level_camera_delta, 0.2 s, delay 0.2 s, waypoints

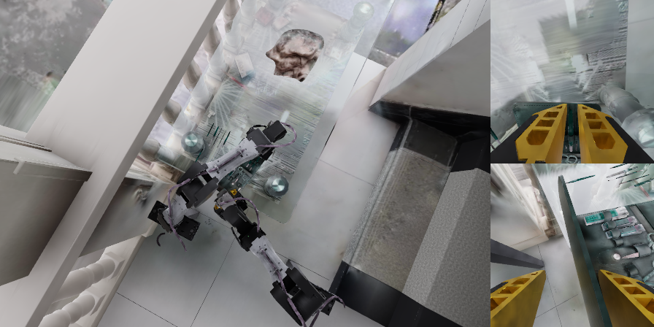R -85 1029 -9, -46 68 57, 77 -1 64, 67. L 64 1014 202, 9 99 12, 79 0 -61, 12. Camera 1043, 0 99 13, 100 0 0

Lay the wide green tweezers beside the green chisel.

R512524486495500497499 L492524494497500504499
